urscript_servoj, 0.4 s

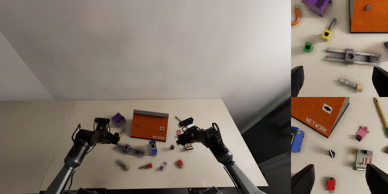R joints 21 70 -62 1 62 -6, 269 -207 239, 41 14 -90, 40 -92 3, 68. L joints -14 68 -61 -5 62 -3, 263 215 245, 42 -17 -89, -18 -98 10, 91. Camera -52 34 926, 67 -2 -74, -1 -100 2
servoj([0.3687, 1.2155, -1.0785, 0.0245, 1.0750, -0.1036]) # right
rq_move(81) # right
servoj([-0.2492, 1.1837, -1.0579, -0.0937, 1.0810, -0.0605]) # left
rq_move(23) # left

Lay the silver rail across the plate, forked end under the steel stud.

servoj([0.4374, 1.6483, -1.1121, 0.0243, 1.0574, -0.3525]) # right
rq_move(164) # right
servoj([-0.1105, 1.4912, -1.0630, -0.3248, 1.0988, -0.4276]) # left
rq_move(64) # left
